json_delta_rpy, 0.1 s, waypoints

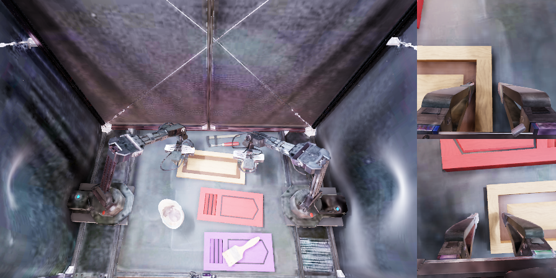R 179 -197 43, -48 4 -88, 13 99 -2, 46. L 216 150 21, -53 7 -85, 11 99 1, 35. Camera -217 4 1241, 43 0 -90, 1 -100 1

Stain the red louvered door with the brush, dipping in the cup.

{"right": {"position": {"x": -72.9, "y": -0.4, "z": 18.9}, "rotation": {"roll": 0.9, "pitch": -13.4, "yaw": -16.6}, "grip": 0.73}, "left": {"position": {"x": -28.7, "y": 8.7, "z": 45.5}, "rotation": {"roll": -0.5, "pitch": -1.5, "yaw": 0.2}, "grip": 0.56}}
